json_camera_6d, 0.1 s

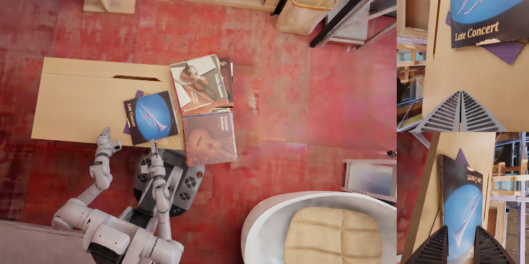R -283 72 1447, -21 -80 55, -11 -54 -83, 48. L -566 -25 1418, -18 -67 72, 15 71 69, 0. Camera 1520, 0 -12 -99
{"right": {"position": [-0.283, 0.072, 1.447], "rotation": [-0.971, 0.237, -0.026, -0.111, -0.545, -0.831], "gripper": 0.048}, "left": {"position": [-0.566, -0.025, 1.418], "rotation": [0.972, -0.232, 0.024, 0.153, 0.709, 0.689], "gripper": 0.000}}

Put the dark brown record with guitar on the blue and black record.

{"right": {"position": [-0.279, 0.077, 1.447], "rotation": [-0.971, 0.239, -0.026, -0.112, -0.545, -0.831], "gripper": 0.050}, "left": {"position": [-0.566, -0.025, 1.418], "rotation": [0.972, -0.233, 0.023, 0.153, 0.710, 0.687], "gripper": 0.000}}
